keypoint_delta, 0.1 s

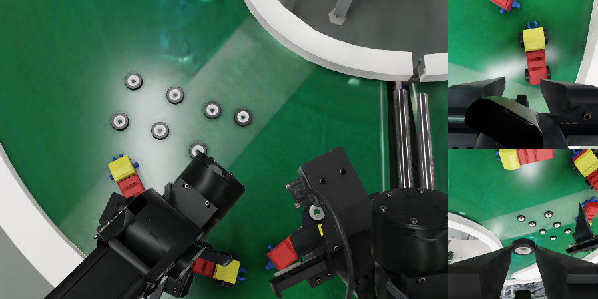R 103 544 65, -24 82 52, -90 0 -43, 27. L -46 671 42, 6 100 4, -40 6 -91, 50. Camera 750, 0 97 24, 100 0 0

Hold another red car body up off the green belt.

R500500500488500494512500506 L475503521467494488496506483
